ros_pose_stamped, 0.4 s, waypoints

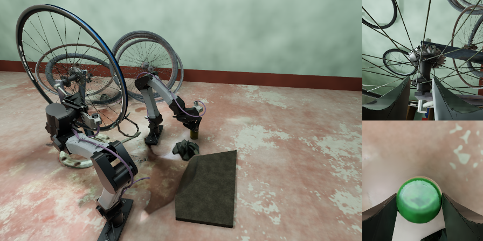R -268 -332 83, -49 -62 -61, -78 63 -2, 52. L 203 48 452, -13 -98 16, 24 -18 -95, 26. Camera -335 727 817, 12 -83 -54, -99 -15 0
right_pose: {position: {x: -0.2681, y: -0.3318, z: 0.0833}, orientation: {x: 0.382, y: -0.812, z: 0.199, w: 0.394}}
right_gripper: {position: 0.0516}
left_pose: {position: {x: 0.2035, y: 0.0475, z: 0.4521}, orientation: {x: 0.129, y: 0.636, z: -0.759, w: 0.053}}
left_gripper: {position: 0.0260}

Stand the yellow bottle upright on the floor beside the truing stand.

right_pose: {position: {x: -0.2667, y: -0.2918, z: 0.1577}, orientation: {x: 0.269, y: -0.868, z: 0.147, w: 0.391}}
right_gripper: {position: 0.0110}
left_pose: {position: {x: 0.1626, y: 0.0612, z: 0.4479}, orientation: {x: -0.086, y: 0.641, z: -0.763, w: -0.006}}
left_gripper: {position: 0.0263}
